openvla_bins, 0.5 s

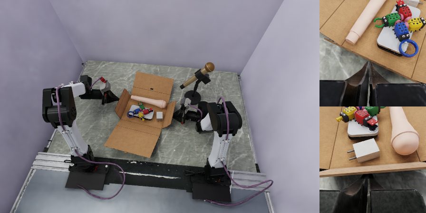R 68 53 1005, -95 -19 26, 30 -78 55, 0. L -248 -46 1006, 93 2 37, 20 82 -53, 0. Camera 924, 2 -53 -85

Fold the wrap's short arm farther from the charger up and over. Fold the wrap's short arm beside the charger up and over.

123 128 130 129 129 127 0 151 134 126 125 128 127 0
